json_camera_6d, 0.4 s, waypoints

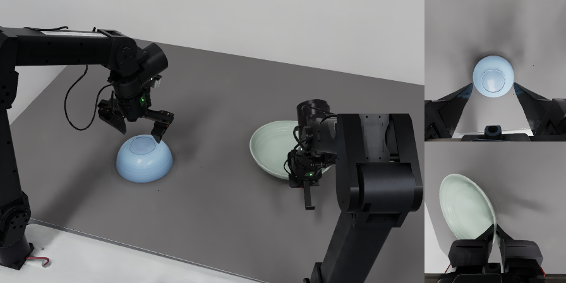R 184 80 1034, -2 35 94, 2 94 -35, 4. L -161 -16 1079, 6 60 79, 93 25 -27, 84. Camera 803, 0 -74 -67
{"right": {"position": [0.184, 0.080, 1.034], "rotation": [1.000, -0.009, 0.022, 0.017, 0.935, -0.354], "gripper": 0.004}, "left": {"position": [-0.161, -0.016, 1.079], "rotation": [0.361, -0.756, 0.546, 0.930, 0.253, -0.266], "gripper": 0.084}}

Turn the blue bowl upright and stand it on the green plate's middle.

{"right": {"position": [0.184, 0.089, 1.041], "rotation": [1.000, -0.009, 0.020, 0.016, 0.935, -0.355], "gripper": 0.000}, "left": {"position": [-0.161, -0.001, 1.089], "rotation": [0.359, -0.759, 0.543, 0.931, 0.254, -0.260], "gripper": 0.084}}
